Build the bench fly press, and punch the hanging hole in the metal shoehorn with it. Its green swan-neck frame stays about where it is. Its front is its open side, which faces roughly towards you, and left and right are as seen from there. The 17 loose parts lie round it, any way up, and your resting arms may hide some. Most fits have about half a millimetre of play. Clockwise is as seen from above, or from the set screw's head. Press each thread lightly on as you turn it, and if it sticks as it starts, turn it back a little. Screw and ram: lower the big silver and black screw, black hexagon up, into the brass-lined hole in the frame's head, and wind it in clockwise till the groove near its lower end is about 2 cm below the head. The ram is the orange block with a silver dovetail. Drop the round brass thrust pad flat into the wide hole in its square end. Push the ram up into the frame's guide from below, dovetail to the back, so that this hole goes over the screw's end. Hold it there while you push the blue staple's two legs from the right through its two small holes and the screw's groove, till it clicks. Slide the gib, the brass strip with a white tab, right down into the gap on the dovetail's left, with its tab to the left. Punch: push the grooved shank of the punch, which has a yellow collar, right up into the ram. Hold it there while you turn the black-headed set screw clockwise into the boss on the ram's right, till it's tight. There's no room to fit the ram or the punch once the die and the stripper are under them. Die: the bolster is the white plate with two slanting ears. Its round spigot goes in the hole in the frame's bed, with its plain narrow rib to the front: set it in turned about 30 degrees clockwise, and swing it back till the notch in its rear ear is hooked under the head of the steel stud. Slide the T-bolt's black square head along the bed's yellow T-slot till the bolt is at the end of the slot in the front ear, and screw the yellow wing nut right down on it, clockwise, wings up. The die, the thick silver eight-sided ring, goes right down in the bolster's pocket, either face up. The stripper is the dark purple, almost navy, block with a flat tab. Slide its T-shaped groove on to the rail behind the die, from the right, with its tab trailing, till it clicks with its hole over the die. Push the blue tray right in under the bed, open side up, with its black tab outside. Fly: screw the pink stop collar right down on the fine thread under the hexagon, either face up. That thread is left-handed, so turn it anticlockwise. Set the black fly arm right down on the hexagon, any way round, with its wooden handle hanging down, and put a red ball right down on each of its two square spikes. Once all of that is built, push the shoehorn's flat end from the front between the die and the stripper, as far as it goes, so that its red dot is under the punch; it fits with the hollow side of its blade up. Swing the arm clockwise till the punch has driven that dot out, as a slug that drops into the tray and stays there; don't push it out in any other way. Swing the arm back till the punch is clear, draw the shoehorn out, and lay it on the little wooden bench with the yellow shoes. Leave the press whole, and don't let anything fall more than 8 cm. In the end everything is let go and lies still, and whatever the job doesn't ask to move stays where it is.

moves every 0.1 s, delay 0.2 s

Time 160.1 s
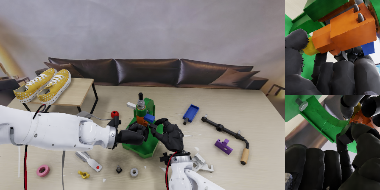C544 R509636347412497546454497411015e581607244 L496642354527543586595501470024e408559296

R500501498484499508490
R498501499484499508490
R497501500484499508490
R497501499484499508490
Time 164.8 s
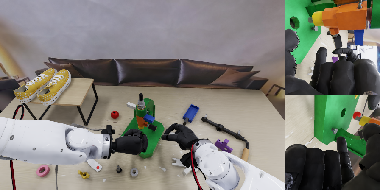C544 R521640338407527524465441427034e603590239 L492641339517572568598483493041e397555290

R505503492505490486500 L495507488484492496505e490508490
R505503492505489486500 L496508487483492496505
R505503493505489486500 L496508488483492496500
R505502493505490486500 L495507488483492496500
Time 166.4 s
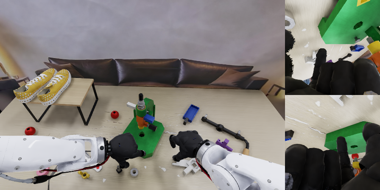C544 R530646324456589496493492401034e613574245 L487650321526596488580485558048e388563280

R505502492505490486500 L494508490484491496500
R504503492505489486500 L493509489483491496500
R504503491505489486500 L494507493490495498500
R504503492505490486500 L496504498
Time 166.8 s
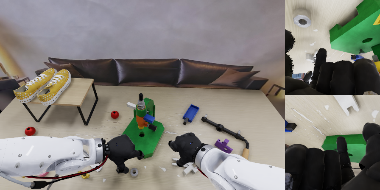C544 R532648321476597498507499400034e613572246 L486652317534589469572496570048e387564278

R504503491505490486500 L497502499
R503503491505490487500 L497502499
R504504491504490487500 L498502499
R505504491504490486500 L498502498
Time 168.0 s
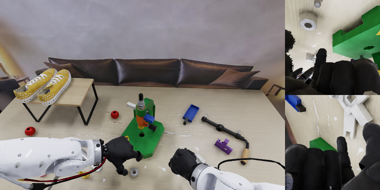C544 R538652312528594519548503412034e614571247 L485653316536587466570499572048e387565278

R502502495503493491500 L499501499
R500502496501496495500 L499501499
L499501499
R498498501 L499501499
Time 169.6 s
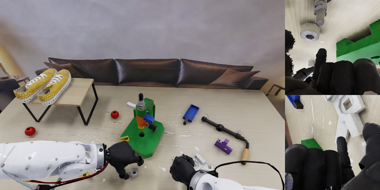C544 R541660312537589526557501418033e612574248 L486661315535586464572500569048e390569279

R501508501 L502508498
R501508501 L502508499
R502508501 L502507499
R501508500 L502507499
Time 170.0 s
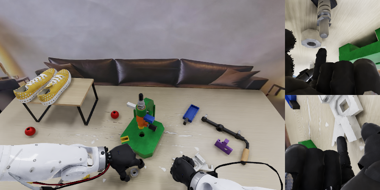C544 R541663313537589526557501418032e612575248 L487664314534587464573500568047e392571280

R501505500 L502504499
L502501500
R500501500500500500470 L501500501500500500460
R500501500500500500470 L501500501500500500460
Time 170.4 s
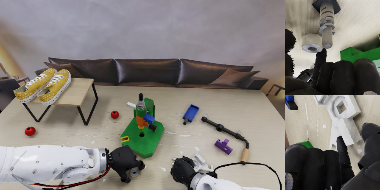C544 R542665313537589526557501418032e611576248 L487666313534587463573500568047e393572280

R500501500500500500490 L501500501500501500473
R499500500500500500490 L501500501500501500473
R499500500500500500490 L501500501501500500473
hold
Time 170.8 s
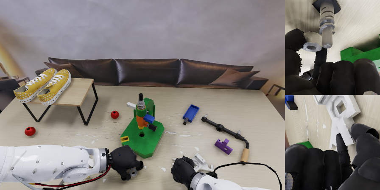C544 R542665313537589526557501418014e611576248 L487666313534586463573500568030e393572280

hold
hold
hold
R500486500 L500487500
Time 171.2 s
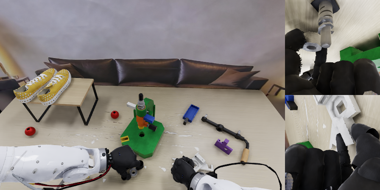C544 R542665313537589526557501418014e611575248 L487666313534587464573500568030e393572280

R500471500 L500474500
R490472499501493501490 L492466502500505500490
R480481495501486501490 L484465502500511500490
R486491495500490500490 L486478505501507500490
R485497495500489500490 L482483505502509500490
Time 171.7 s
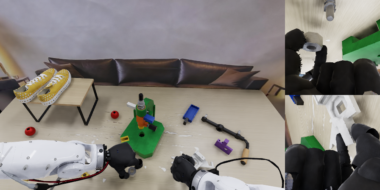C544 R540658312536589527561500420014e613572247 L486659312533586461575501566030e390568279

R479500492501483500490 L475482500500516500490
R475501490501481500490 L468479506501516500490
R476502490500482500490 L467479507502516500490e493488496
R475502491500482501490 L480488505501509500490
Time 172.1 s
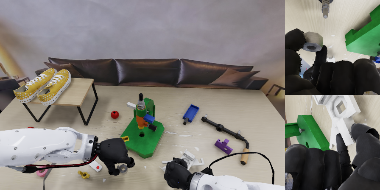C544 R531656308528589536578501438014e613571248 L477649311524586455588500548030e386561278

R475502492500481500490 L494494507
R475502491500481500490 L500498503
R475501492500481500490 L500498503
R475502492500481500490 L500498503
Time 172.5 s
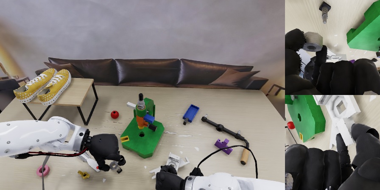C544 R520657303517589542592501462014e612573251 L470646312519587453593500538030e384558277

R475501492501482501490 L500498502
R475502491500482501490 L500498502
R475502491500481500490 L500498502
R474501493501481500490 L500498502
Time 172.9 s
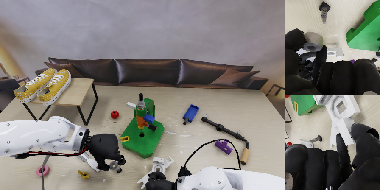C544 R509658299504590544599501489014e608576256 L470646312519587453593500538030e384558277

R474501492501481500490 L500499502
R475502492500481500490 L511503496
R475502492500481500490 L521507490
R479506495501485500490 L528509484
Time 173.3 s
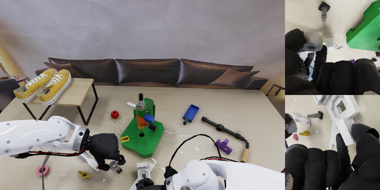C544 R500659295493589544599501514014e604578263 L470646312519587454593500538030e384558277

R484508496500489500490 L525509485
R492507498500494500490 L517505490
R497507501 L514504492
R500508501 L513505494
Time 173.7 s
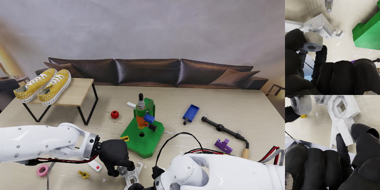C544 R491661291483590541593501536014e597581270 L479649308519587454592500538030e387561280

R500508500 L513505493
R499507499 L511504494
R500505499 L508502496
R500502499 L504503498
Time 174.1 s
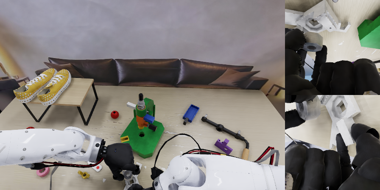C544 R491664292482589542593501537014e595582271 L484652305519587454593500538030e389563281

L502505499
L502507500
L502508499
L501507499
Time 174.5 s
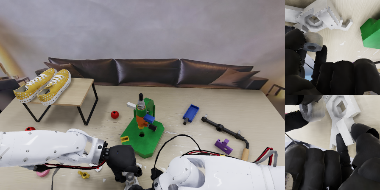C544 R491665292482589542593501537014e595583271 L485653305519587454593500538030e390564282

L500504499
hold
hold
hold
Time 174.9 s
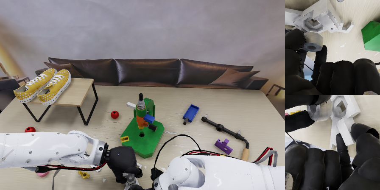C544 R491665292482589541593501537014e595583271 L486655304519587454593500538030e391566282

L500504500
L500507500500499500490
L500506500
L500506499500498501490
L500506500
L500505498
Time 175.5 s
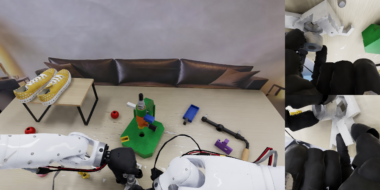C544 R491665292482589541593501537014e595583271 L486657305519587454592500539030e392567282

L500506499499499500490
L500507500
L500506500
L500505500
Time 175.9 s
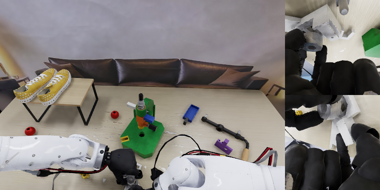C544 R491665292482589541593501537014e595583271 L486660305520587454591501540030e392568282

L500505500
L500504500
L500503500
L500503500
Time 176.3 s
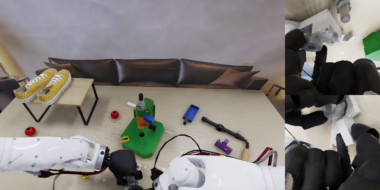C544 R491665292482589541593501537014e595583271 L486662305520587454591501541030e393569282

L500504499
L500504500
L500504500
L499503500
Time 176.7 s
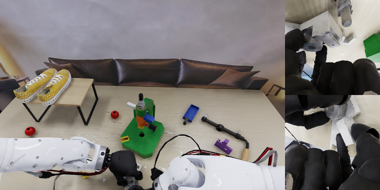C544 R491665292482589541593501537014e595583271 L486663304520587454591500541030e394570283

L500500500
hold
L499499500
hold
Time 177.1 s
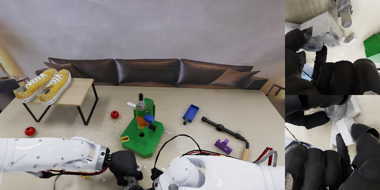C544 R491665292482589541593501537014e595583271 L486663305520586454591500541030e394570283

hold
L499499500500500499514
hold
hold
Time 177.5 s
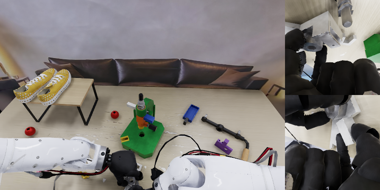C544 R491665292482589541593501537014e595583271 L486663304520587454591500540030e394570283

L499500501500500500492
L499500501500500500491
hold
hold
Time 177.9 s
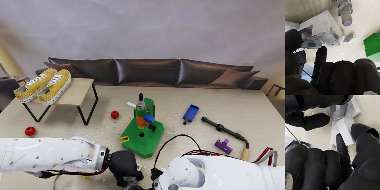C544 R491665291482589541593501537014e595583271 L486662304521586454592500540033e394570283

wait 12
L500500500500500500507
L500500500500500500507
hold
hold
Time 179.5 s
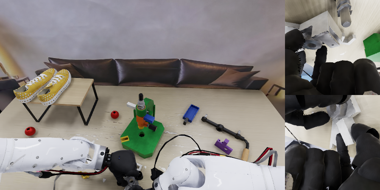C544 R491665291482589541593501537014e595583271 L486662305521586454592500540032e394570283

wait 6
L500500500500500500508
L500500500500500500508
hold
hold
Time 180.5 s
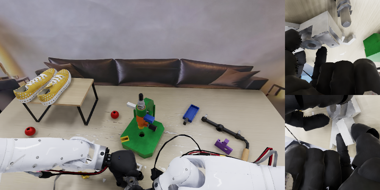C544 R491665292482589541593501537014e595583271 L486662305521586454592500540037e394570283

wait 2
L500489500
L500477500
L494471506505501502500
L488473511509502503500
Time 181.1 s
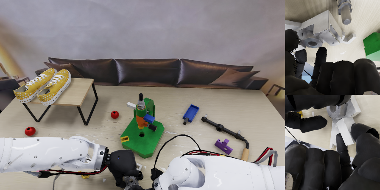C544 R491665292482589541593501537014e595583271 L485660304520586454591500540040e392568282

L481481517514502504496
L476489520517503505500
L473493520517503506500
L473493520517502506500
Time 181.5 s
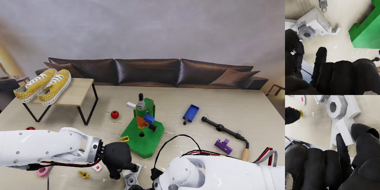C544 R491665292482589541593501537014e595583271 L479652310514594468593499538040e386561279

L473493520517502506495
L473494520517503506495
L474494520517503506500
L474494520517503506500e489497483
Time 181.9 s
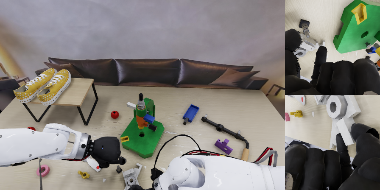C544 R491665292482589541593501537014e595583271 L468649319504600493594498533036e381556274

L476494518516502505500e490499484
L480495515513501504500
L485497511510502503500
L492498506505501502500
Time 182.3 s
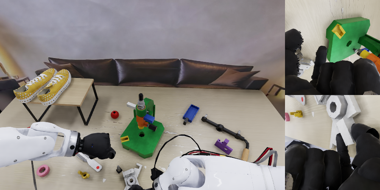C544 R491665292482589541593501537014e595583271 L458647327497599515596499529035e377554269

L492499504504500502500
L491499506506501502500
L492499505505501502500
L494499504504500501500
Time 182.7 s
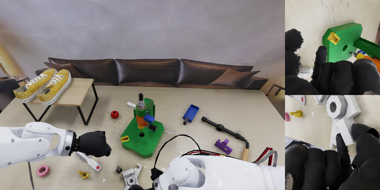C544 R491665292482589541593501537014e595583271 L453646331493596527596499527035e376553266

L494499504504500501500
L494500503503501501500
L494500503503501501500
L494499505504500502500
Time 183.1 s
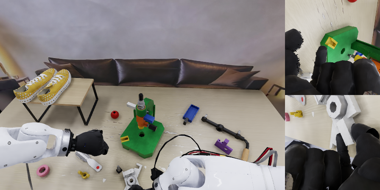C544 R491665292482589541593501537014e595583271 L450645333492594533596500526035e375553265

L497500502
hold
hold
hold
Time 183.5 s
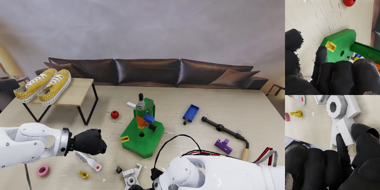C544 R491665292482589541593501537014e595583271 L448645334490592537597500526035e374553264

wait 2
R497494507500507500490
R494488514500515500490
R491483515500518501490
R491484514500518501490
R492485514500518501490
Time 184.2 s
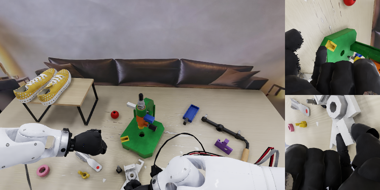C544 R489662296489589544597501523014e595584270 L448645334490592537597500526035e374553264

R491486514500518501490
R491487515501518500490
R493488520501519500490
R495489523502519500490
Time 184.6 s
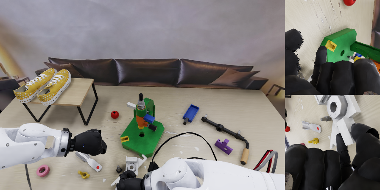C544 R485657301500590544600502497014e594587267 L448645334490592537597500526035e374553264

R497491526503520499490
R499493528503521499490
R502495530502522498490
R504498531502522497490
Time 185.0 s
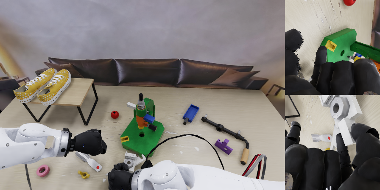C544 R480653305509590542596503473014e588593266 L448645334490592537597500526035e374553264

R506501531502522497490
R505503528502522497490
R494499520501519500490
R497501523501520500490
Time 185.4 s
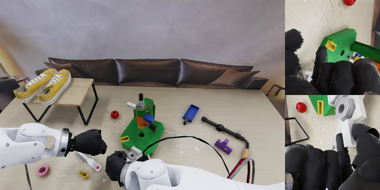C544 R479651314522589539585502447015e579600265 L448645334490592537597500526035e374553264

R500503525501521499490
R503506528501522497490
R506508530501522496490
R515509531502516496490
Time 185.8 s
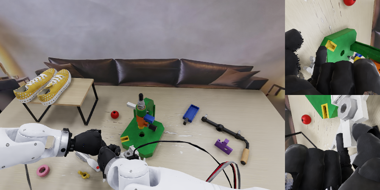C544 R473650319529590532569504428016e568605265 L448645334490592537597501526035e374553264

R500500500500500500490 L508500494498502498500
R500500500500500500490 L510500492498503498500
R500503502500504500490 L506500495
R499499498 L506500496
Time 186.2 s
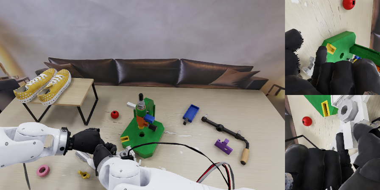C544 R470650319529591529565504424015e562606265 L447645335489592537596501527035e374553264

R500498498 L507500495
L506500496
L505500496
L505500497
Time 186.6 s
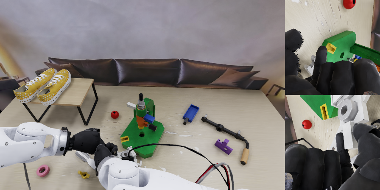C544 R470651319530591528562503422015e562607264 L447645335489592537596501527035e374553264

L495499501
L485498505
L476498509
L473497511
L473497511
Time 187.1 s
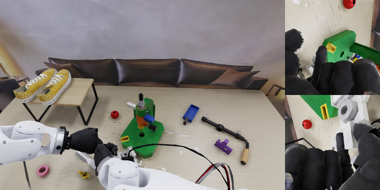C544 R470650319530591528562504422015e562607264 L444644335491593536597500525035e374552263

L473497512
L473497512
L473497512
R501499502504500494490 L483498508
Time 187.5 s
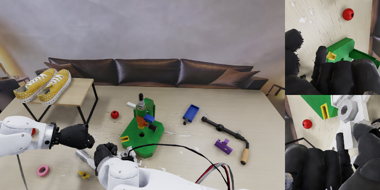C544 R470650319530591528562504422015e561607264 L434643339491593536597500525035e373551261

R502497504508500488490 L493499505
R501497503509499485490 L499499502
R502497503510499485490
R503498504510500485490
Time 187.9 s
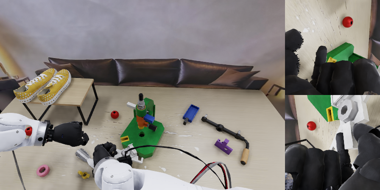C544 R471649320539585535562503422015e558606266 L429643341490593536597500525035e373551261

R504499505509500485490
R506503509506500490490
R508507512503500494490
R510509514501501497490
